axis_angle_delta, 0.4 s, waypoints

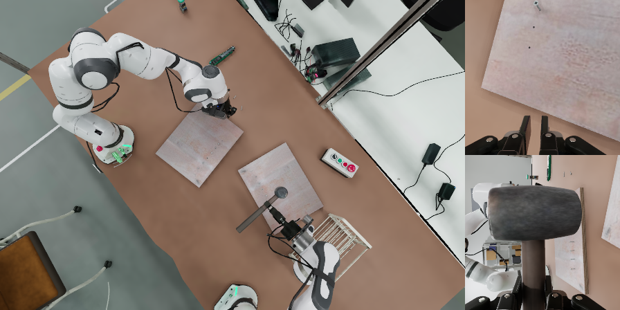R 385 -199 252, -6 96 -26, 4 -26 -97, 27. L 523 263 70, -2 -30 -95, -49 83 -25, 15. Camera 325 -31 1357, 7 9 -99, 78 -62 0

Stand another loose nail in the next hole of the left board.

right position: 0.0 0.0 0.0; rotation: -0.09 0.91 -0.40 0.3; gripper: 0.0
left position: 5.8 4.0 -1.3; rotation: 0.60 -0.75 -0.27 26.3; gripper: 1.5
